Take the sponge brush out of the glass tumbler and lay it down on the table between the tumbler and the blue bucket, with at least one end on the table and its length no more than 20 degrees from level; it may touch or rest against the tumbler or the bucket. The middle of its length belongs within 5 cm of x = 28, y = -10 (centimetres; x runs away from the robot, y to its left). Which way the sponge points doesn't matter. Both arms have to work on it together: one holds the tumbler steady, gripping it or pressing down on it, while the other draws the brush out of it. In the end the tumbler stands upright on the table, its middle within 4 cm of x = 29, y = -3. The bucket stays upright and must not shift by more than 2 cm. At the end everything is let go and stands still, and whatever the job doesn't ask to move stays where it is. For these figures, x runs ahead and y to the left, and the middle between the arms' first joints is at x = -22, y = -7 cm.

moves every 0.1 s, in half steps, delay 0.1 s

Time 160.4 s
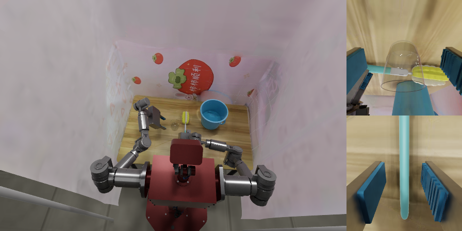C560 R525817389484593534598519496035e596758341 L485805411555584504492500600075e460745348

R505434488
R505426490e488490507
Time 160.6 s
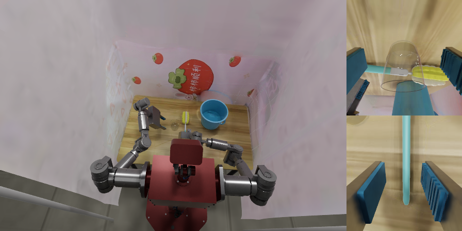C560 R525811388484593534598519496035e596757343 L485805411555584504492500600075e460745348

R506432492e484494503
R503444490
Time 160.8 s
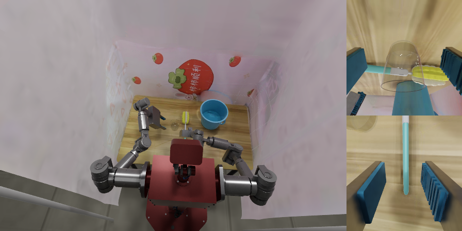C560 R526803387484593534598519495035e595755344 L485805411555584504492500600075e460745348

R502460492
R502470494
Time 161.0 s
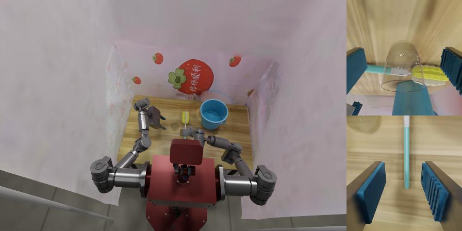C560 R527798386484593534598518495035e594754345 L485805411555584504492500600075e460745348

R500484498
R500496500e492506494
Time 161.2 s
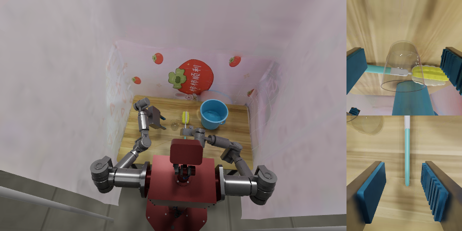C560 R527795385484593534598519496035e594753345 L485805411555584504492500600075e460745348

Re494508494
hold
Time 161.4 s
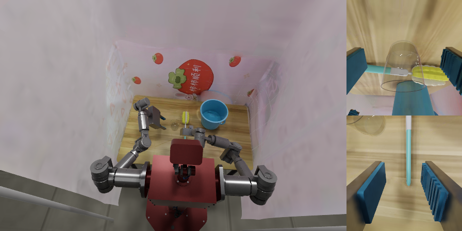C560 R527794385484593534598519496035e593754345 L485805411555584504492500600075e460745348

hold
hold
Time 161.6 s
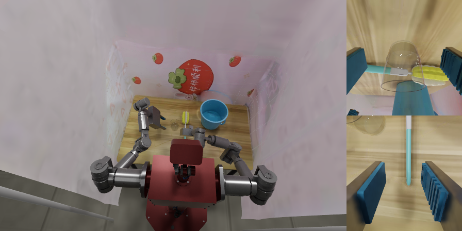C560 R527794385484593534598519496035e593754345 L485805411555584504492500600075e460745348

hold
hold
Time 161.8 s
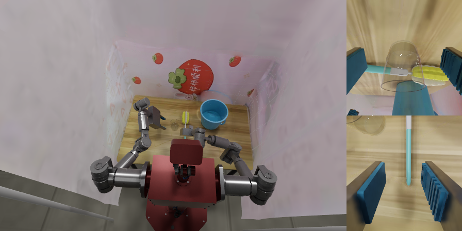C560 R527794385484593534598519496035e593754345 L485805411555584504492500600075e460745348

hold
hold
